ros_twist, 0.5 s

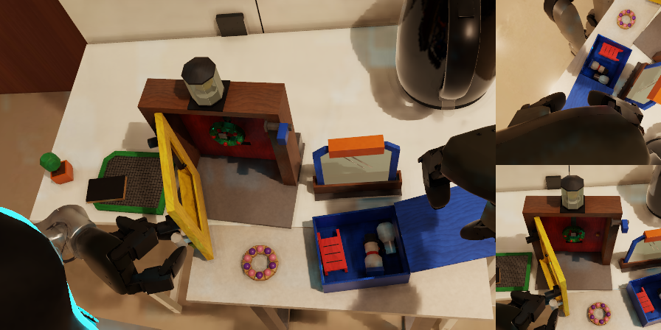R 252 -266 188, -25 25 -94, 74 67 -2, 30, tips -30 64 127, -27 101 122, -56 44 54. L 207 72 87, 62 -72 -31, -76 -65 -1, 14, tips 6 75 129, 2 95 132, 43 41 59. Camera 22 -196 708, 44 27 -86, 21 -96 -20

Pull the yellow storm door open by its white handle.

right_twist: {linear: {x: 0.000, y: 0.000, z: 0.000}, angular: {x: 0.00, y: 0.00, z: 0.00}}
right_gripper: {position: 0.028}
right_thumb: {thumb_x: 0.000, thumb_y: 0.000, thumb_z: 0.000}
right_index: {index_x: 0.000, index_y: 0.000, index_z: 0.000}
right_middle: {middle_x: 0.000, middle_y: 0.000, middle_z: 0.000}
left_twist: {linear: {x: 0.000, y: 0.001, z: 0.001}, angular: {x: -0.01, y: 0.00, z: -0.01}}
left_gripper: {position: 0.036}
left_thumb: {thumb_x: 0.002, thumb_y: -0.013, thumb_z: 0.003}
left_index: {index_x: 0.002, index_y: 0.007, index_z: 0.002}
left_middle: {middle_x: 0.000, middle_y: 0.000, middle_z: 0.000}
